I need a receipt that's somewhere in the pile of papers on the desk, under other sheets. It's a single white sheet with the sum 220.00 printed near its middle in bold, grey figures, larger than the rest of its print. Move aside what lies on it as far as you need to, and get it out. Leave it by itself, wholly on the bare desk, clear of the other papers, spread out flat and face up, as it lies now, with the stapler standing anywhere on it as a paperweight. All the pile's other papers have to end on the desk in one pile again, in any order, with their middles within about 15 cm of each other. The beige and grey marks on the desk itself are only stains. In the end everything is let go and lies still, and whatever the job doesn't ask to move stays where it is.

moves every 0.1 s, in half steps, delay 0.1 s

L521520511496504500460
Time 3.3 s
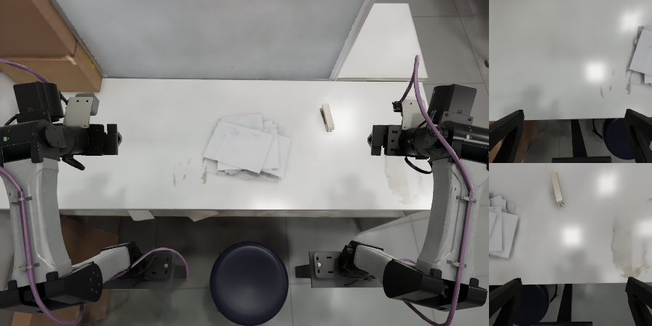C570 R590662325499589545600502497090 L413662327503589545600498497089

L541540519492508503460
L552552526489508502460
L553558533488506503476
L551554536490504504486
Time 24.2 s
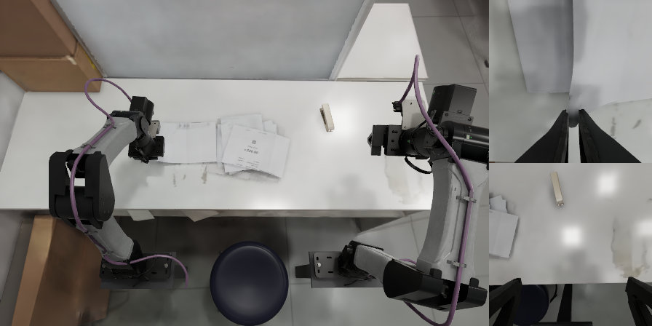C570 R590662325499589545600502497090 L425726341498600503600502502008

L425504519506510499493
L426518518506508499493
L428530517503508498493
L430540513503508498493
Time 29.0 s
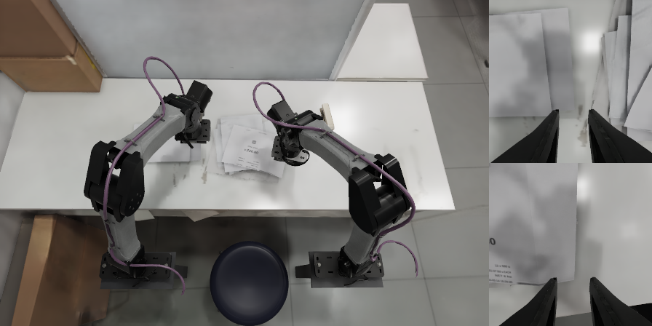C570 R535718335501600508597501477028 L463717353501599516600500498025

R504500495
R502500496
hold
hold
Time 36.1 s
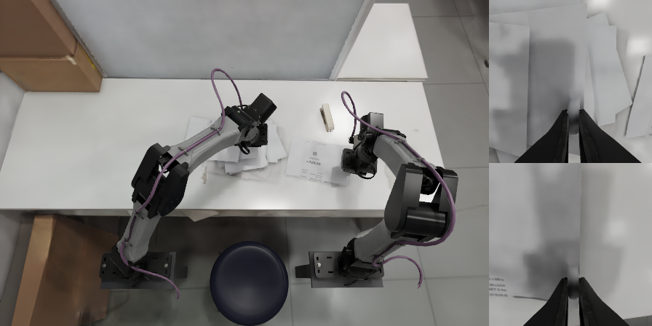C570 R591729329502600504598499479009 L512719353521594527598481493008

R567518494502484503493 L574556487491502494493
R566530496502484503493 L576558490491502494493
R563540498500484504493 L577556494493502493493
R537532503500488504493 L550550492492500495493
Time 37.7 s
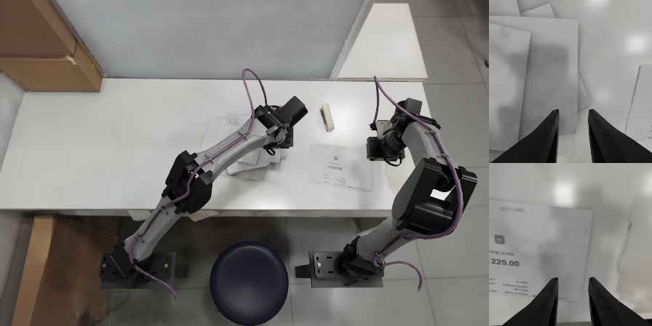C570 R606719338501600509600499496033 L527718350517595525599484494025

R456508542485496502514 L430418475508494521500
R454506548487496501500 L427412475510494520500
R455502552488498500500 L425420471508494521500
R458502550488498500500 L424432470507494522500
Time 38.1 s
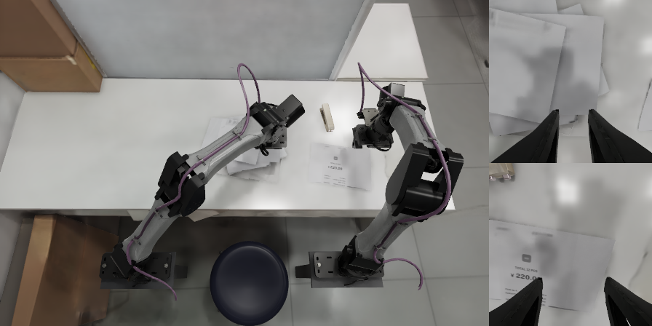C570 R598719349499600506600500503053 L519710347508596527600493496025

R460502549488498500500 L443450477504496518500
R459504547488496500500 L462464484504498514500
R460504546487496499500 L475474490504500510500
R458504545487496499500 L480476491504500507500
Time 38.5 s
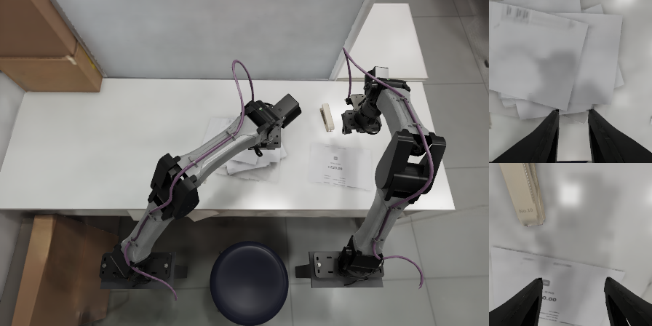C570 R591719362499600505600501508053 L513706345501596527600499498025

R459506544487496499500 L484474493505500504500
R462506538486496500500 L484474493505500504500
R475508516485500498500 L485476495
R480508506485500498500 L490480495
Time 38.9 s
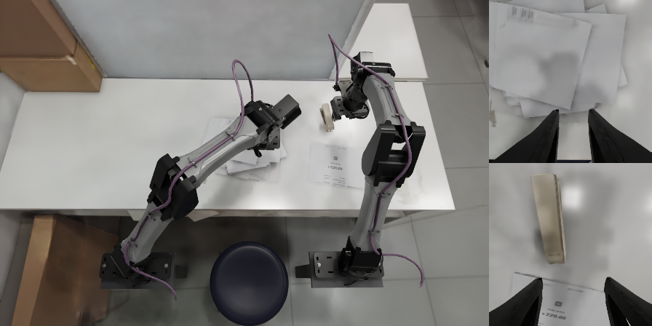C570 R584718374499600505599501514053 L512704345500596528600501498025

R483508499485500498500 L493490497
R485508507487500499500
R484510505487500499500 L500506500
R486510497486500497500 L500506500
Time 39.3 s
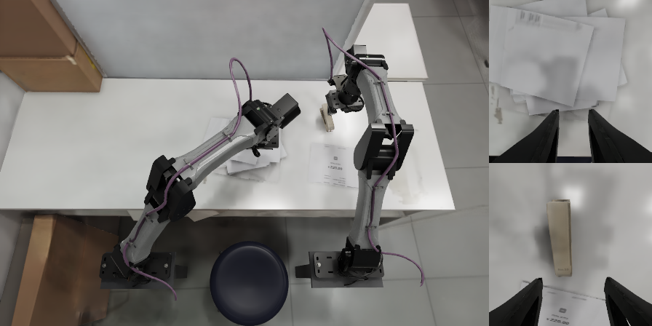C570 R582718379498600504599501516053 L511702344499595530600501498025

R487510491486502497500 L500506500
R491510489486502497500 L501506502
R492510491486502497500 L503504501
R493512493487502499500 L504500502
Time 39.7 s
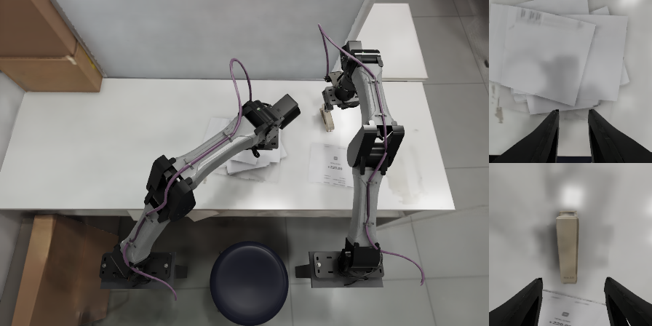C570 R579718382498600504598501517053 L511702344498596529600502498025

R493514485486502497500 L504500502
R496514474482502497500 L504500502
R498510471482502497500 L504502502
R500510474485504498500 L504500502
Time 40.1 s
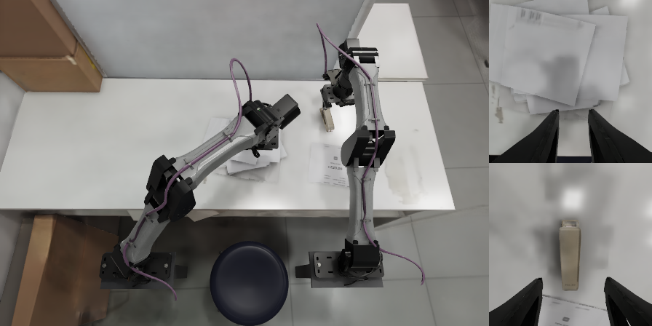C570 R578718384498600504598501518053 L511702344498596529600502498025

R503510479486504497500
R503510482487504499500 L504500502
R501508483487502499500
R501504483490502499500
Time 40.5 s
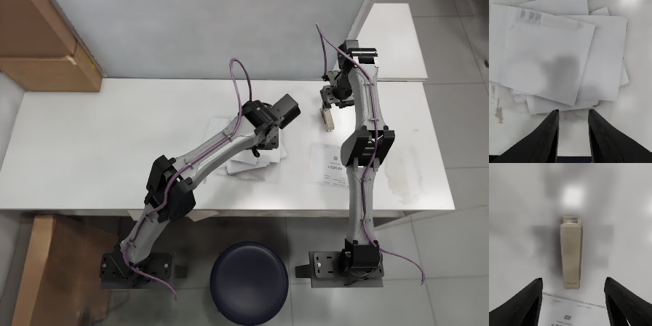C570 R578719383498600502599501517053 L511702344499596530600502498025

R501498483490500499500 L501504502
R499496484492500498500 L500506500
R499496484490500499500 L500506500
R499496484490500499500 L500506500
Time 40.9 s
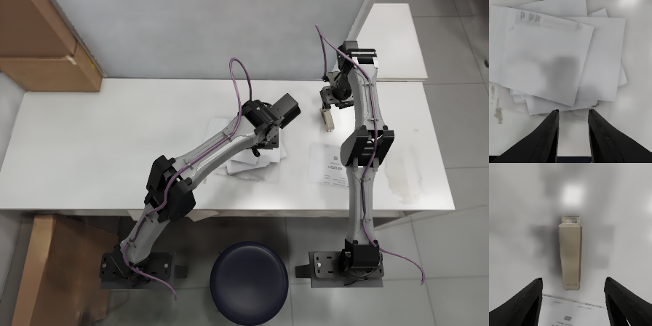C570 R578720383499600502599501516053 L511702344499595530600501498025

R499498484490500499500 L500506500
R501498483491500501500 L500506500
R501498483491500501500 L500506500
R501498483491500501500 L499506498
R501498483491500501500 L499506498
R501524483491500501500 L499506498
R502548485491500501500 L499506498
R502572485494500501500 L499506498
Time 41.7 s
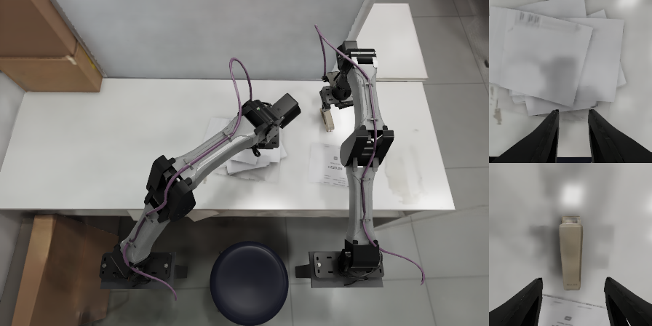C570 R578722381499600498599501516053 L511701344500595530600501498025

R501568513510500501500 L499506498
R502524579543500501500 L499504498
R502508612557500500500
R503506609555500501500
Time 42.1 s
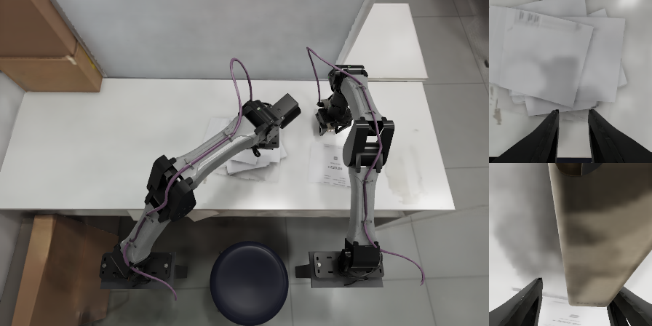C570 R578735368499597476599505516053 L511702344499595530600501498025

R502508598548500501500
R503502588545500500500
R501502589543500501500
R501502589543500501500
